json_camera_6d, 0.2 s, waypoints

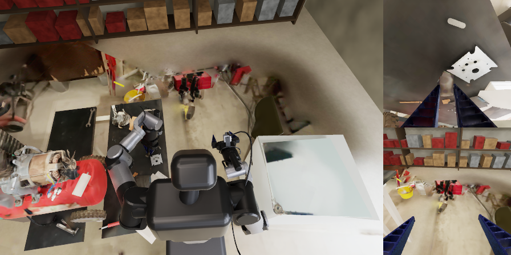R 189 41 1292, -20 -69 69, 98 -21 7, 103. L -272 162 1324, -13 71 70, 85 44 -29, 24. Camera 1272, -2 -50 -86
{"right": {"position": [0.189, 0.041, 1.292], "rotation": [-0.093, -0.691, -0.717, 0.975, -0.208, 0.074], "gripper": 0.103}, "left": {"position": [-0.272, 0.162, 1.324], "rotation": [0.508, -0.555, 0.659, 0.851, 0.439, -0.287], "gripper": 0.024}}

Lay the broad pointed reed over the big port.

{"right": {"position": [0.189, 0.041, 1.292], "rotation": [-0.093, -0.691, -0.717, 0.975, -0.208, 0.074], "gripper": 0.103}, "left": {"position": [-0.248, 0.184, 1.316], "rotation": [0.768, -0.383, 0.514, 0.613, 0.672, -0.415], "gripper": 0.021}}
